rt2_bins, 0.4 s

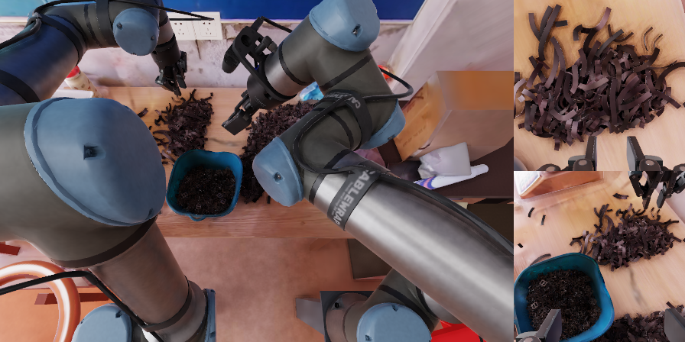R 439 33 321, 24 52 -82, 91 -42 0, 87. L 649 224 180, 0 -2 -100, 94 -35 1, 29. Camera 81 -13 757, 44 0 -90, 0 -100 0

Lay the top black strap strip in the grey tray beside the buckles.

0 128 128 128 128 128 128 0 131 121 72 128 128 128 172
